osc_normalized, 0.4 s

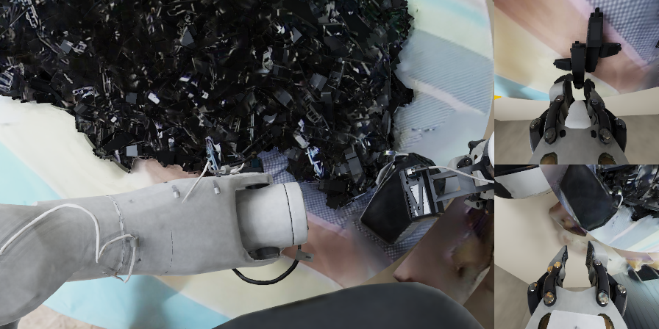R 277 -346 184, 0 0 -100, 99 -11 0, 35. L 290 -43 51, 0 -1 -100, -10 -99 1, 18. Camera 188 7 968, 25 -7 -97, -26 -97 0

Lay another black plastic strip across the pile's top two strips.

[0.000, 0.000, 0.000, 0.000, 0.000, 0.000, 0.41, -0.002, -0.006, -0.059, -0.005, 0.007, 0.004, 1.00]
